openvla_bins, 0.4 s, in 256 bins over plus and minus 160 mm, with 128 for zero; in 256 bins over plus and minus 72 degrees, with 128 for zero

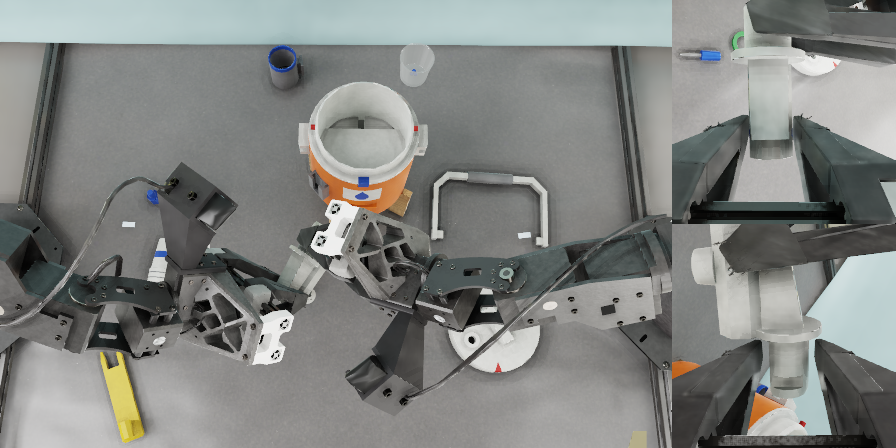R -20 22 589, -77 -15 62, -51 -45 -74, 27. L -46 67 597, 72 -1 69, 64 40 -65, 23. Camera 810, 0 -28 -96

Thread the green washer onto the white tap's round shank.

143 131 118 128 128 128 242 128 128 128 128 128 128 0
